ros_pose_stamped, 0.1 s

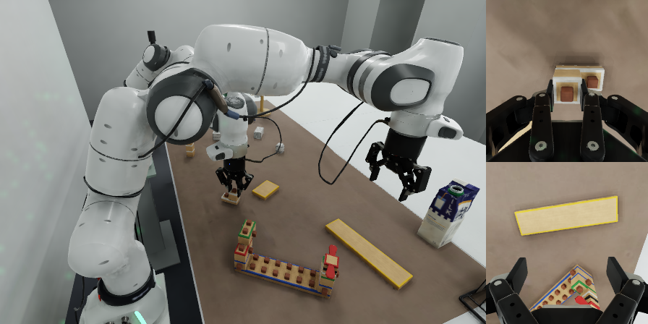R 660 -526 236, -1 0 -100, 7 -100 0, 87. L 360 -184 49, -1 0 -100, -75 66 1, 32. Camera 146 -903 647, 28 80 -53, 95 -33 0
right_pose: {position: {x: 0.6600, y: -0.5263, z: 0.2357}, orientation: {x: -0.999, y: -0.033, z: 0.004, w: 0.001}}
right_gripper: {position: 0.0871}
left_pose: {position: {x: 0.3601, y: -0.1839, z: 0.0487}, orientation: {x: 0.414, y: -0.910, z: -0.004, w: 0.005}}
left_gripper: {position: 0.0318}

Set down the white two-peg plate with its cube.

right_pose: {position: {x: 0.6599, y: -0.5262, z: 0.2354}, orientation: {x: -0.999, y: -0.033, z: 0.004, w: 0.001}}
right_gripper: {position: 0.0874}
left_pose: {position: {x: 0.3616, y: -0.1818, z: 0.0394}, orientation: {x: 0.416, y: -0.910, z: -0.003, w: -0.001}}
left_gripper: {position: 0.0000}
